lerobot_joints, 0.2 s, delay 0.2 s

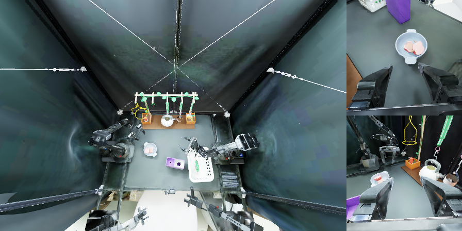R joints 12 -10 52 58 -53 -40, 54 -56 240, 49 86 -11, 87 -49 2, 60. L joints 77 -9 55 -48 78 141, 108 282 116, -50 -64 -58, -77 64 -3, 57. Camera -217 19 1254, 44 -1 -90, 2 -100 2
{"right_j1.pos": 12.0, "right_j2.pos": -9.6, "right_j3.pos": 51.6, "right_j4.pos": 58.4, "right_j5.pos": -52.8, "right_j6.pos": -40.1, "right_grip.pos": 99, "left_j1.pos": 76.6, "left_j2.pos": -8.6, "left_j3.pos": 54.6, "left_j4.pos": -48.3, "left_j5.pos": 78.2, "left_j6.pos": 141.3, "left_grip.pos": 95}

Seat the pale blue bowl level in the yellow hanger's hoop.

{"right_j1.pos": 12.0, "right_j2.pos": -9.6, "right_j3.pos": 51.6, "right_j4.pos": 58.4, "right_j5.pos": -52.8, "right_j6.pos": -40.1, "right_grip.pos": 100, "left_j1.pos": 73.7, "left_j2.pos": -4.6, "left_j3.pos": 54.4, "left_j4.pos": -46.6, "left_j5.pos": 77.7, "left_j6.pos": 143.7, "left_grip.pos": 96}
